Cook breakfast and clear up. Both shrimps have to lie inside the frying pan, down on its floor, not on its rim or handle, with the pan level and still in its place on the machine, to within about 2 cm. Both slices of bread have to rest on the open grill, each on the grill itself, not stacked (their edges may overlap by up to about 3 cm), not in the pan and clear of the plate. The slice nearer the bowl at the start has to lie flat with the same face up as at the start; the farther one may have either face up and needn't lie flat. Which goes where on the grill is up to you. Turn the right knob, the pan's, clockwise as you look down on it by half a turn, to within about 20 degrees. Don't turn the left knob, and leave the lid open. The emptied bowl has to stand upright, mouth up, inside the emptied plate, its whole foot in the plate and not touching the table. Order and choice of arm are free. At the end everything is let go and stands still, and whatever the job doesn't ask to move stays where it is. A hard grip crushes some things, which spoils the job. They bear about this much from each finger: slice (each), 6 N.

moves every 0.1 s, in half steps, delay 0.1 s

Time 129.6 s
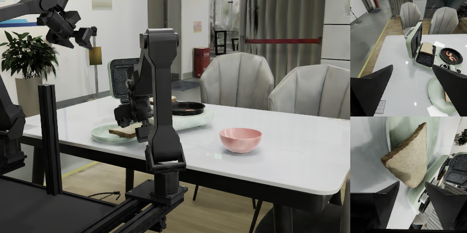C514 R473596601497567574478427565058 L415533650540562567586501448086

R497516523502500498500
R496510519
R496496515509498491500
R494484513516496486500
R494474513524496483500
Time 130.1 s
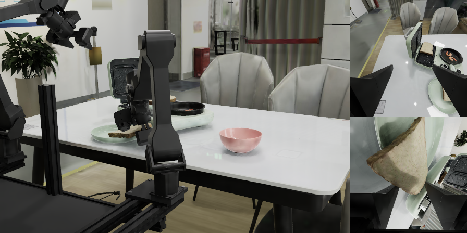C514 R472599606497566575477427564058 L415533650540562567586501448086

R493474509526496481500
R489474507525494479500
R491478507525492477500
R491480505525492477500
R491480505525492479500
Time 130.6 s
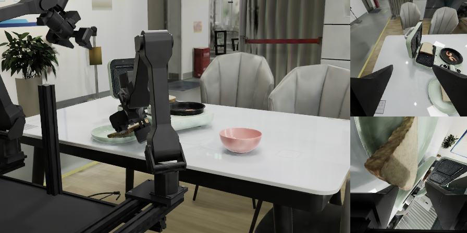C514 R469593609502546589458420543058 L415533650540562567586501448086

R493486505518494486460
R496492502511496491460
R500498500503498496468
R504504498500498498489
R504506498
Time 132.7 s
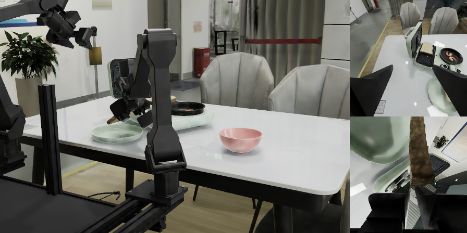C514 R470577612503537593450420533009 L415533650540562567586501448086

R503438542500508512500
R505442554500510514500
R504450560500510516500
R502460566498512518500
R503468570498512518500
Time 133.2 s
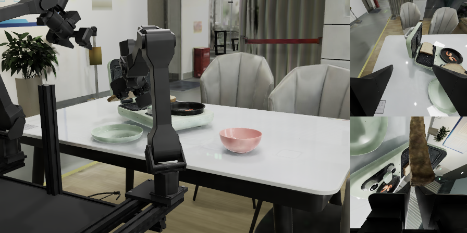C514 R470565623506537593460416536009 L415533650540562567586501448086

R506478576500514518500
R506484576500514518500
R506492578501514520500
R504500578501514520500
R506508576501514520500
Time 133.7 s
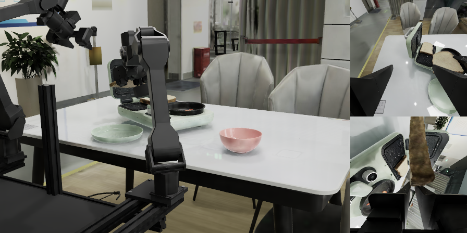C514 R471560644512539591481410541009 L415533650540562567586501448086

R505520572500512518500
R504526560500510516500
R502530550502510512500
R502524532501506508500
R501518520501504506500
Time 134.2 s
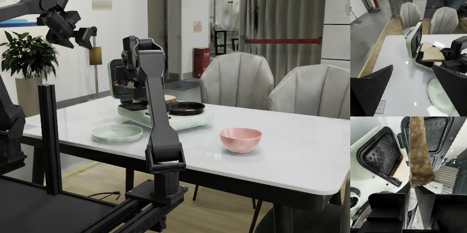C514 R472566659516541590497409542009 L415533650540562567586501448086

R499508510
hold
hold
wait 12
R500506500499502504500
R501514504497506508500
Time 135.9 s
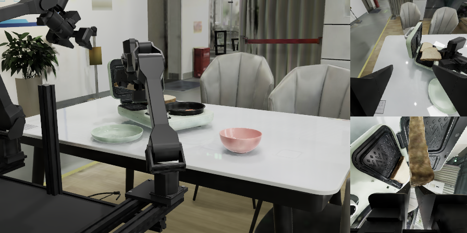C514 R473568661517541590500409541009 L415533650540562567586501448086

R501526506494512517500
R499538508489516522500
R501542506487514522500
R501538504488512518500
R498530502489506511500
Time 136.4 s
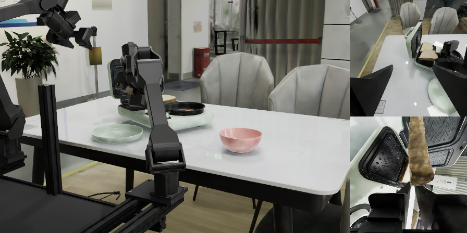C514 R473576662520550584518414547009 L415533650540562567586501448086

R500524502491502507500
R500514502494500503536
R502510502496500501536
R501500504500500500522
R501492506
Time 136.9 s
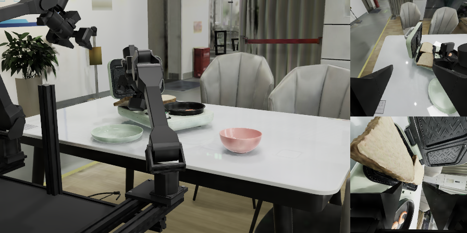C514 R473580663520556581523417551045 L415533650540562567586501448086

R501486508504496499500
R501484508506496499500
R502492504
R502498502
R498506500498498502500
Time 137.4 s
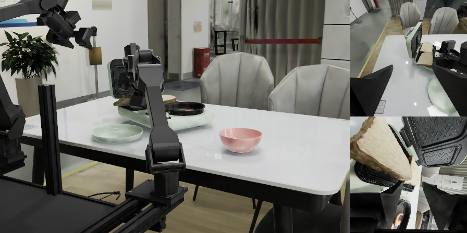C514 R474578664519553583522416549045 L415533650540562567586501448086

R498510498
R498512498496500501500
R498516496
R501508490494502501500
R496510484492502501500
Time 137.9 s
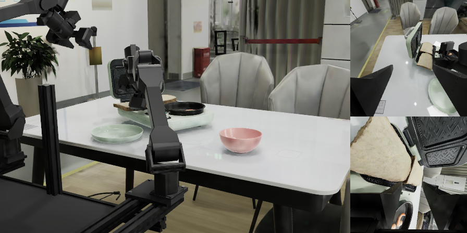C514 R473580664518555581522417551045 L415533650540562567586501448086

R493502475492502501505
R491500465494502501505
R495488448492502503500
R502480433489502505500
R517468413474506515500
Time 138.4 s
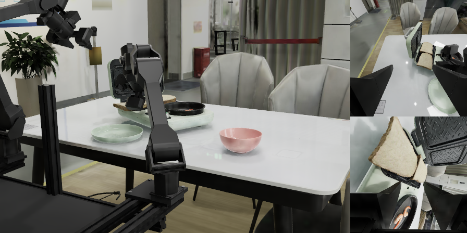C514 R472579654518561577524421557050 L415533650540562567586501448086

R531464399459508525500
R553472390448514535500
R565490391443520542500
R566522405445524543500
R562544417449526543500
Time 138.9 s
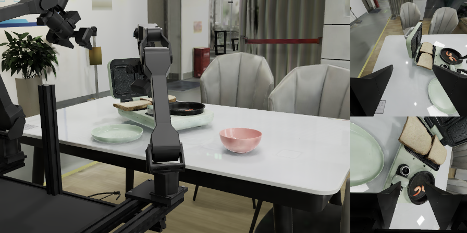C514 R484572630506588546550457575050 L415533650540562567586501448086

R542550446464520531500
R522540469476512517500
R507520489489504507500
R501508496
hold
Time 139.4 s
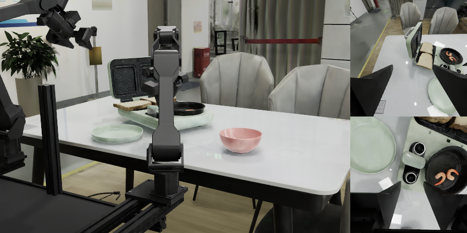C514 R491581619493597524565486574050 L415533650540562567586501448086

hold
hold
R500508502
R497520504498500498500
R497538506494500499500
R497548508492500499500
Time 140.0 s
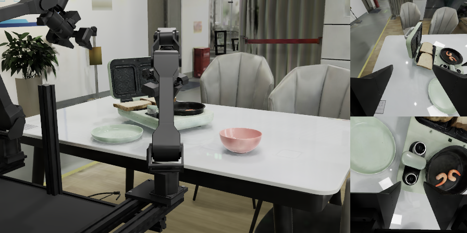C514 R491582620493597524565487575050 L415533650540562567586501448086

R499542508494500501495
R499530506498500500495
R498518502500500498494
R498508502500500500495
R500502500500500500494
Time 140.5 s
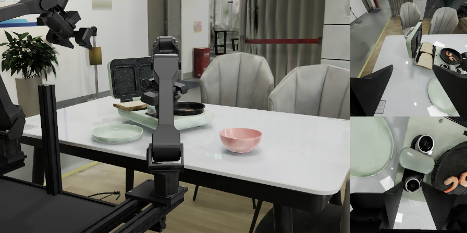C514 R490591621493598520565489575039 L415533650540562567586501448086

R500500500500500500494
R500502500498508502494
R502502500498516502500
R502500500495546511500
R500502500494572517500
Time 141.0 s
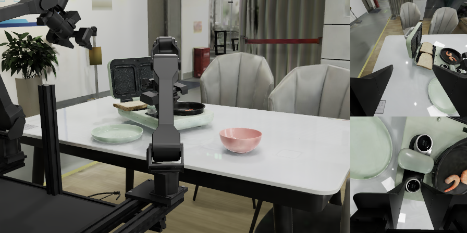C514 R490591621493598520572491569032 L415533650540562567586501448086

R500500502493596523500
R500502500493604525500
R500500500493608525500
R500500500491610525500
R500500500491610527500
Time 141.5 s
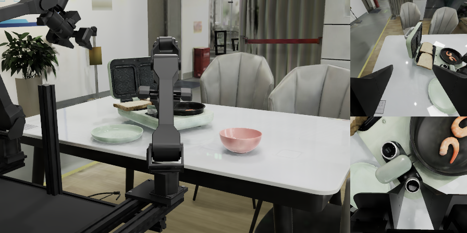C514 R491591621495598519599507491032 L415533650540562567586501448086

R500500500491608527500
R500502500493608527500
R500502500493608525500
R500502500491610525500
R498500500491610527500
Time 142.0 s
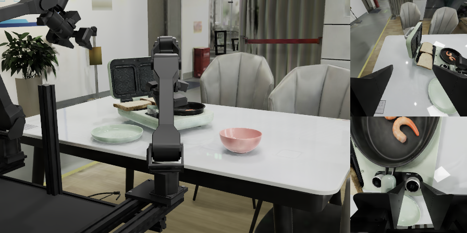C514 R491591621495598519546519413032 L415533650540562567586501448086

R498502500491608527500
R498502500491608527500
R498502502493602525500
R498502502495596523500
R500500502496568517519
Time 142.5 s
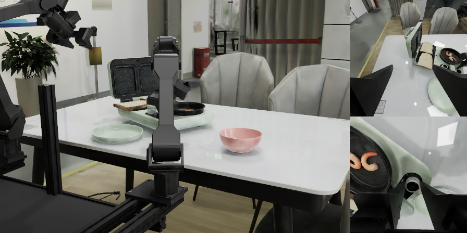C514 R491591620493598517454512412032 L415533650540562567586501448086

R498500502497542510519
R501500504501516504509
hold
R502500498
R502494498
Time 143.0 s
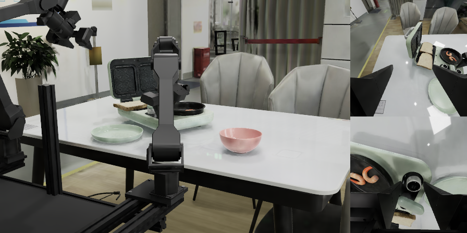C514 R491591621493598519432509427049 L415533650540562567586501448086

R499482496
R501470494
R501470494
R501476494
R501490496
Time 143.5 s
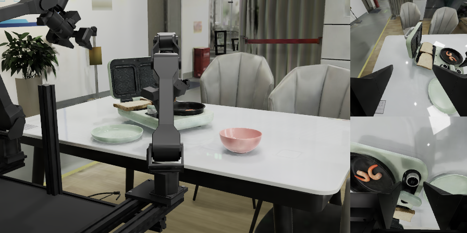C514 R491586620493598519432509427049 L415533650540562567586501448086

R502496498
hold
hold
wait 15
R510502487502500498485
R519504475504500498485
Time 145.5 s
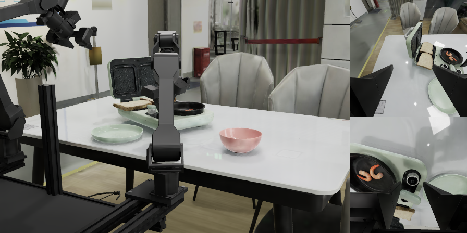C514 R491585619493598519432509427044 L415533650540562567586501448086

R546504446503500494495
R563506421503498492506
R575508406503498490500
R574506404503498490500
R576506400500500488500
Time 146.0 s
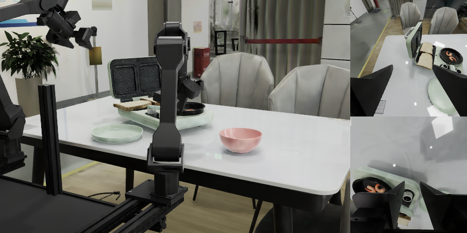C514 R504586602498598522434515427034 L415533650540562567586501448086

R578504399500500488500
R578504401498498488500
R578504399498498488500
R576504400499498490500
R578504399498500488500
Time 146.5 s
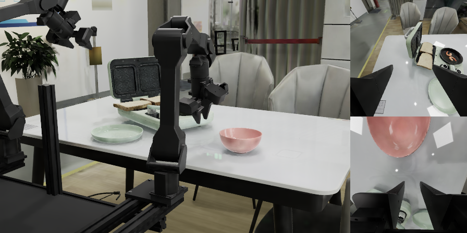C514 R522586579506597522436520426034 L415533650540562567586501448086

R574502404496500488500
R571504406496500488500
R552502431497498492500
R534502453497498494500
R516500480
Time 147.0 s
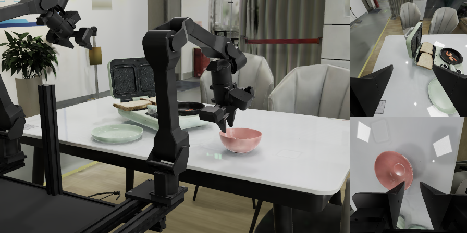C514 R540586555515597520439524424034 L415533650540562567586501448086

R505502493
hold
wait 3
R502510504
R503520508
R504538512498500500500
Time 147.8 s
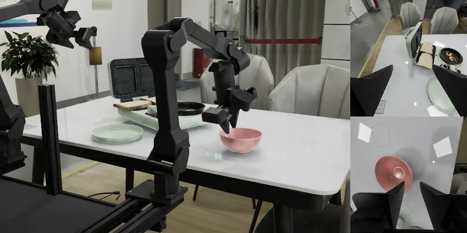C514 R541587554515597520440525424034 L415533650540562567586501448086

R506550515498498500500
R506546513498498500494
R507536507498500500494
R502522502498500502488
R500510500500500500488
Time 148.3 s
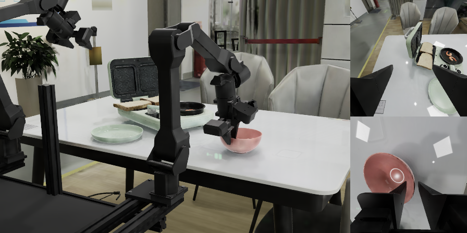C514 R543597557515597519440524424023 L415533650540562567586501448086

R498502500500500500489
R498500500500500500493
R491482505500496500494
R477470507500492500500
R450448520502482500500
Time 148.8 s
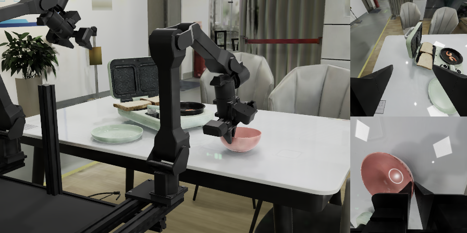C514 R541596557514597519441523423003 L415533650540562567586501448086

R431436527500476500500
R412438537500470500504
R402448541500468500500
R395462544500466500500
R393470544502466500500
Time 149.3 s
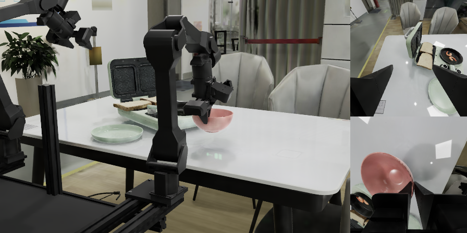C514 R521583566509597522461523411003 L415533650540562567586501448086

R391480546500464500500
R391486548500464500500
R389494546500466500500
R389498546500466500500
R389502548500464500500
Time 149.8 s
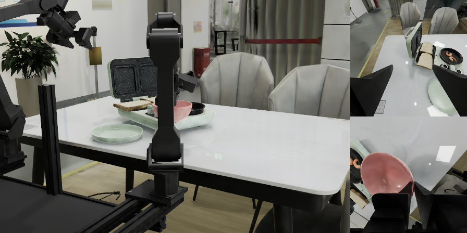C514 R497579577502597523488523404003 L415533650540562567586501448086

R391506548502464500500
R391516546500464500500
R393520548500466500500
R401530545500466500500
R407538542502468500500
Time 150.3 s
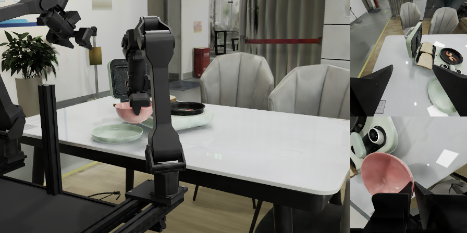C514 R467583590495597523521523405003 L415533650540562567586501448086

R433536529500478500500
R458528517500486498500
R483510510500494500500
R495502505
hold
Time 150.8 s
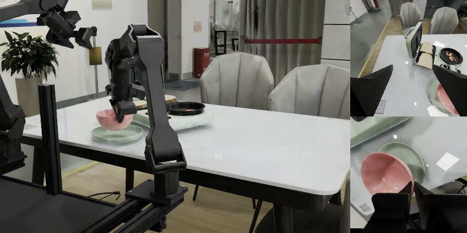C514 R455590595492597521535523409003 L415533650540562567586501448086

hold
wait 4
R498506500
R499510504
R501522506
R501530508
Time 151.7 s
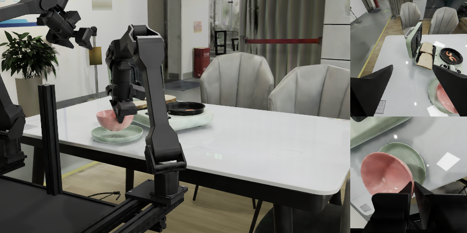C514 R455591596491597522534523409003 L415533650540562567586501448086

R501530506
R503524506
R500514502
R500508500
R500506500500500498531
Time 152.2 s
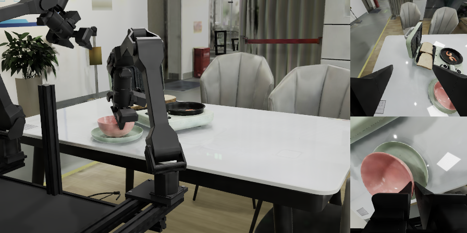C514 R455596597491597522534523409003 L415533650540562567586501448086

R500502500500500498531
R500502500500500500522
hold
hold
hold
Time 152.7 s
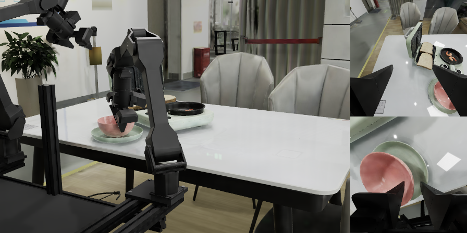C514 R455597597492597522535523409035 L415533650540562567586501448086

hold
R502500500
hold
R501486496500500498540
R501470494502500500540
R505450479504500501537
R510434470508500503516
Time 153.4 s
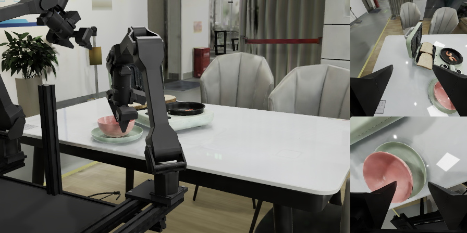C514 R455595596492597521535523409071 L415533650540562567586501448086

R515424460513500504500
R518420451517500506500
R520420449517500508500
R520424449517500508500
R513444462513500506500
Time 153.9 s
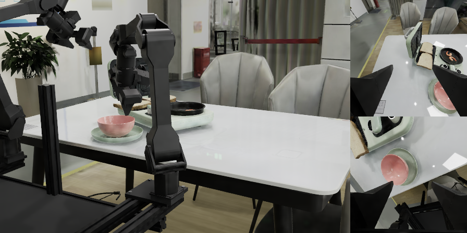C514 R459574586487593534534536413087 L415533650540562567586501448086

R509464475508500503500
R504482487
R501494496
hold
hold
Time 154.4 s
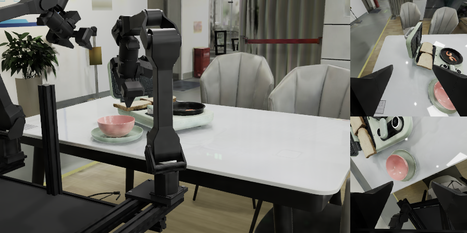C514 R461568581485591538533541415087 L415533650540562567586501448086

hold
hold
hold
hold
hold
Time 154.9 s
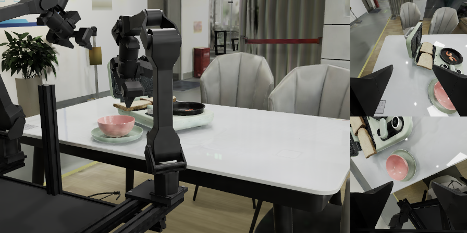C514 R461568581485591538533541415087 L415533650540562567586501448086

hold
hold
hold
hold
hold
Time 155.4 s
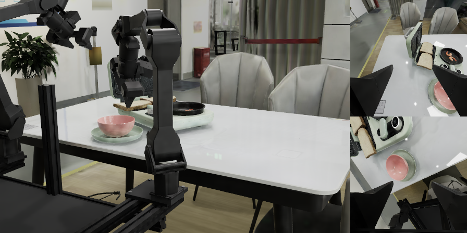C514 R461568581485591538533541415087 L415533650540562567586501448086

done
